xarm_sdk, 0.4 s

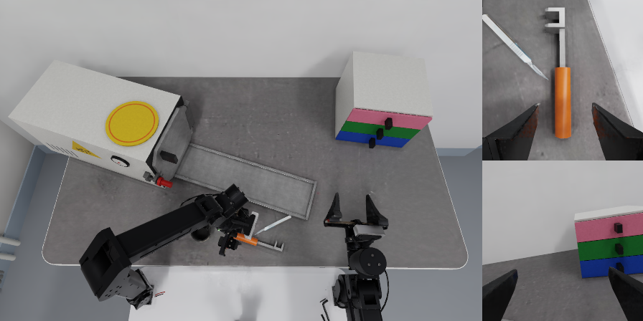R 246 -307 200, 100 -3 7, -2 -99 -16, 88. L 169 4 76, -14 -39 -91, -95 32 1, 51. Camera -3 3 982, 42 0 -91, 0 -100 0
right.set_servo_cartesian([246.2, -307.1, 200.0, -65.4, -80.0, -115.8])
right.set_gripper_position(850)
left.set_servo_cartesian([168.7, 4.4, 75.7, 179.6, -24.5, -108.2])
left.set_gripper_position(491)

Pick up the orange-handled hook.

left.set_servo_cartesian([168.6, -7.7, 43.1, 179.1, -25.0, -107.5])
left.set_gripper_position(484)
